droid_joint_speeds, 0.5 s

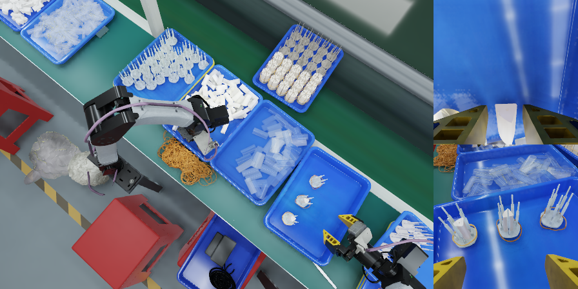R joints -7 91 49 -38 -64 -79, 290 -288 123, 19 88 -43, 98 -22 -1, 62. L joints -33 109 67 -53 -12 69, 277 265 17, 4 23 -97, -98 21 1, 28. Camera 92 3 947, 21 16 -96, 62 -78 0

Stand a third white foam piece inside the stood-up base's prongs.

[0.00, 0.00, 0.00, 0.00, 0.00, 0.00, 0.34, -0.01, -0.17, -0.01, -0.04, -0.01, -0.01, 0.95]
